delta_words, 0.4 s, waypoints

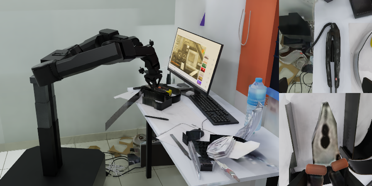R 93 604 1770, 13 98 16, 64 -21 74, 41. L 54 523 2086, 52 84 17, 25 4 -97, 84. Camera 725, 0 34 94, 100 0 0

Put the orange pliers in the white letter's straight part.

R right 2 down 39 away 22 ccw 1 tipright 1 close 41 L right 0 tipaway 0 open 1
